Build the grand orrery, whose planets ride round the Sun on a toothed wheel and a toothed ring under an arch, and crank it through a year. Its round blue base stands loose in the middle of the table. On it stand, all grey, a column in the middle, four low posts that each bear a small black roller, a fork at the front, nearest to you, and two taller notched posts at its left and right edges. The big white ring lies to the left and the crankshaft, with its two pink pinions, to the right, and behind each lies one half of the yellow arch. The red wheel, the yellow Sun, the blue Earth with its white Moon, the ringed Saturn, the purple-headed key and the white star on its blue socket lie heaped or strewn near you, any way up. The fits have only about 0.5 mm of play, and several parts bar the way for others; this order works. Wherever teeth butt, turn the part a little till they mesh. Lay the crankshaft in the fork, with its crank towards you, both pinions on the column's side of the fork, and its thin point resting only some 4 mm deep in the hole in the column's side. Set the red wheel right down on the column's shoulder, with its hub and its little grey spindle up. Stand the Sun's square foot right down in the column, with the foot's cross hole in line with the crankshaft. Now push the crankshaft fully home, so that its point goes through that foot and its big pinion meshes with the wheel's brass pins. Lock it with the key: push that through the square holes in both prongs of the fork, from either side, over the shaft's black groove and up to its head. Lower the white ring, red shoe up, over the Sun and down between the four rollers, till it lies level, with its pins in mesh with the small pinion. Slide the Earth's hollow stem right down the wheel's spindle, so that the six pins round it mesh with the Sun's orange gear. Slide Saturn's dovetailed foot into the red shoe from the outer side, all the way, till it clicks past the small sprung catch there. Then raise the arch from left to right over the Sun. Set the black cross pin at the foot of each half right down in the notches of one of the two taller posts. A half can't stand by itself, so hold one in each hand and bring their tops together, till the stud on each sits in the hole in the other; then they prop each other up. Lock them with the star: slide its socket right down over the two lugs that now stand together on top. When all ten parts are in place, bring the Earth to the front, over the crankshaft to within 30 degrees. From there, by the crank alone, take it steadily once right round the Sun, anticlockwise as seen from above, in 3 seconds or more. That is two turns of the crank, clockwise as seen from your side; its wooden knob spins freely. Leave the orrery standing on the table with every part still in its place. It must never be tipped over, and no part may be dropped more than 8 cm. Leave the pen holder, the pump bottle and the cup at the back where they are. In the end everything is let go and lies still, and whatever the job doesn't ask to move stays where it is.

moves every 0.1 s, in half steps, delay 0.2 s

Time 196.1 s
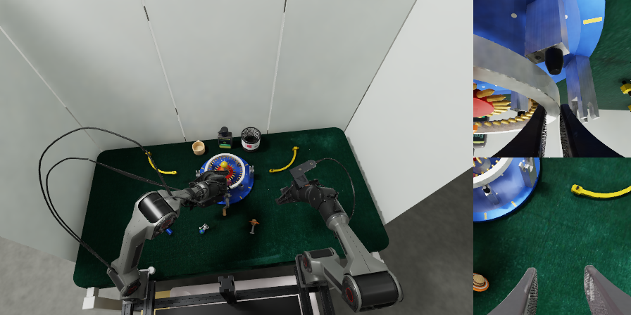C558 R548722350474583550588500547037 L468747378473577558408497461010

L502516500
L502514500
L502510500
hold
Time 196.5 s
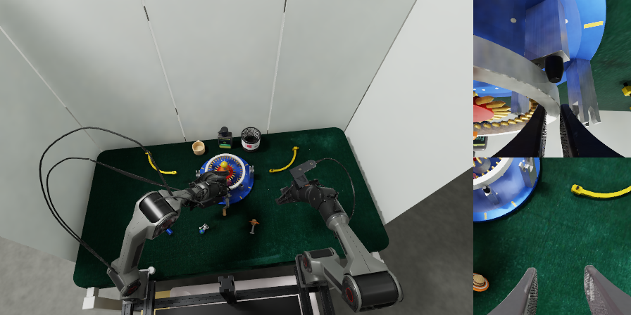C558 R548722350474583550588500547037 L468749378473577558408497462010

hold
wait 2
L500492500
L500482500
L498474500496500500490
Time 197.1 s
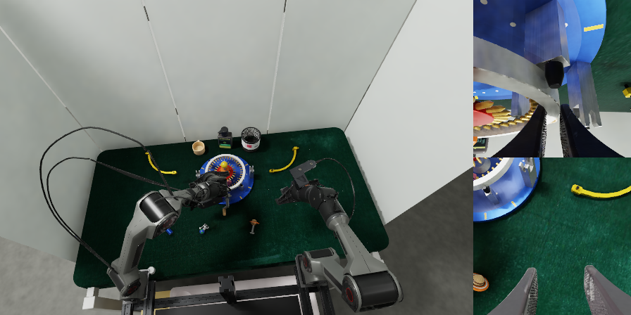C558 R548722350474583550588500547037 L468749378473577558407496462010

L496468500492498501490
L494462497488494501490
L497456494486494503490
L497460494492492501490
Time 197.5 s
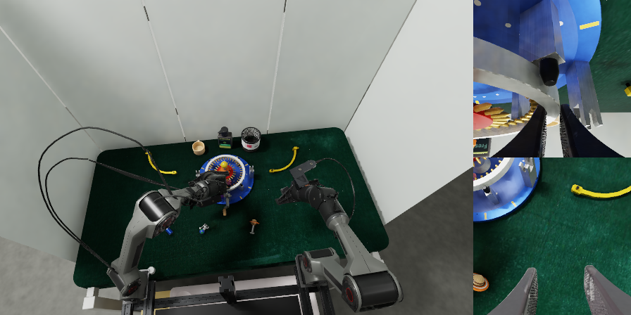C558 R548722350474583550588500547037 L468749379474579555406493465010

L497466494496492500490
L494472495500492498490
L494474495502492498490
L494474495502492498490
